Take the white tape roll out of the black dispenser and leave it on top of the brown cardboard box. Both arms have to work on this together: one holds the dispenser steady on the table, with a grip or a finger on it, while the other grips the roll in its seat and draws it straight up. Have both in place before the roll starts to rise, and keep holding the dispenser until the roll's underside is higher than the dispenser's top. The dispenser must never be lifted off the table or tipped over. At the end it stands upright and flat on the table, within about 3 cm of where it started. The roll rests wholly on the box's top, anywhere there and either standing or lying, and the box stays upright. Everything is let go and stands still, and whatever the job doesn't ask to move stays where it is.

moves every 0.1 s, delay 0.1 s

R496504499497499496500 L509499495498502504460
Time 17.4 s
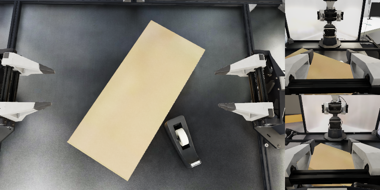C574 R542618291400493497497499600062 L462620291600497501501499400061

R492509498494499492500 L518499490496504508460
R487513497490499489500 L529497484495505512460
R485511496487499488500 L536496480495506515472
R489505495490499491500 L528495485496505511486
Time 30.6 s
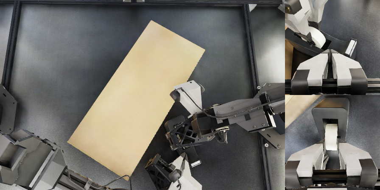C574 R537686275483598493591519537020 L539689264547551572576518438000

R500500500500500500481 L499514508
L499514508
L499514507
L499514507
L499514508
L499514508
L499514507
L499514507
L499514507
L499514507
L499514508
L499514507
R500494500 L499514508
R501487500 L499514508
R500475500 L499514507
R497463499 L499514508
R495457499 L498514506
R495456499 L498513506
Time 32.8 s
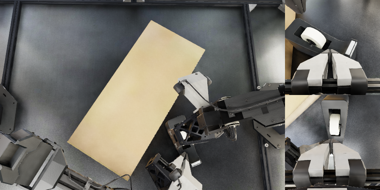C574 R538671275485599493592516537000 L539689264547551572576518438000

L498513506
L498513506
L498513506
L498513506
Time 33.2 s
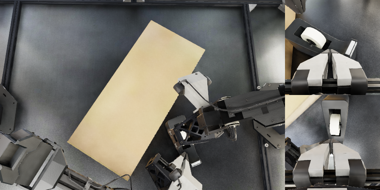C574 R537671275485599493592517537000 L539689264547551572576518438000

R500507501501500496540 L498513506
R499514501503500493540 L498513506
R498520501504501491532 L498513506
R496519500503501493513 L498513506
R496513499502500495500 L498513506
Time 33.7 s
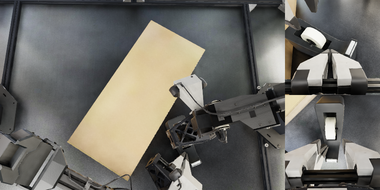C574 R538677276493600496593508536041 L539689264547551572576518438000

R496510498501499497500 L498513506
R496509498 L498513506
R497510498501500498500 L498513506
R497508498 L498513506
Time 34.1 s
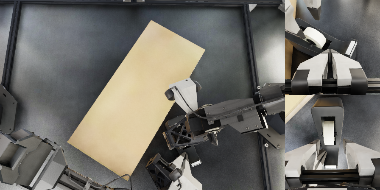C574 R538682276498600498593503536042 L539689264547551572576518438000

R498508498 L498513506
R497505498 L498513506
R498505498 L498513506
R499506498 L498513506
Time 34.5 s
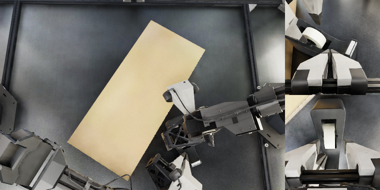C574 R537684276498600498593502536042 L539689264547551572576518438000

R500506498 L498513506
R501504498 L498513506
R501503498 L498513506
R501501499 L498513506
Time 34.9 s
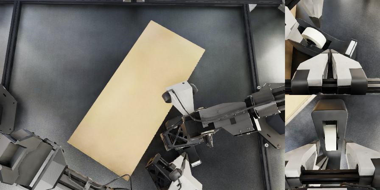C574 R537686276498600498593503536042 L539689264547551572576518438000

R502501499 L498513506
L498513506
L498513506
L498513506
L498513506
L498513506
L498513506
L498513506
L498513506
L498513506
R499500500500500499460 L498513506
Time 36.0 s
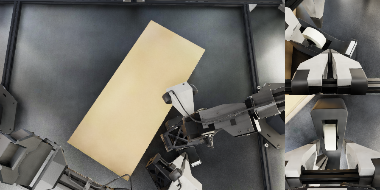C574 R537686276498600498593502536042 L539689264547551572576518438000

R499500500500500499460 L498513506
R499500500500500500472 L498513506
R500500501500500500482 L497514506
R499500501500500500482 L497514506
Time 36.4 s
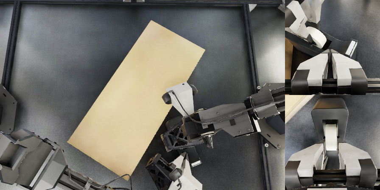C574 R537686276499600498593502536019 L539689264547551572576518438000

R500500501500500500482 L498513506
L497513505
L498513506
L498513506
L498513506
L497514506
L497514506
L498513506
L497513505
L498513506
L498513506
L497514506
L498513506
L498513506
L498513506
L497514506
R499498499 L498513506
R499496499 L498513506
R498493499 L497514506
R498490500 L497514505
R498491500 L497513505
R498493500 L498512505
R496494499 L497513505
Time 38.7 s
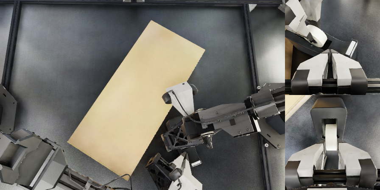C574 R538685276501600499593500536019 L540689265547551572576518438000

R496494499 L497513505
R496494499 L498513506
R496495499 L498512505
R497496499 L497513505
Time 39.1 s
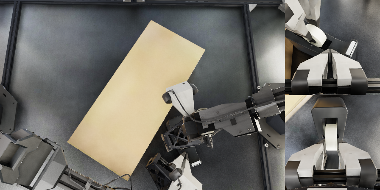C574 R538684276500600498593501536019 L540689265547551572576518438000

R498498500 L497513505
L497513505
L497513505
L498512506
L498512505
L497513505
L497513505
L497513505
L498512505
L498512505
R500495500 L497513505
R501490500 L497513505
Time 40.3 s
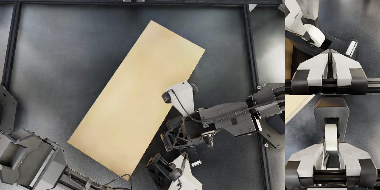C574 R537684276499600498593502536019 L540689265547551572576518438000

R500482500 L497513505
R500476500 L497513506
R500470500 L497513505
R501466500 L498513505
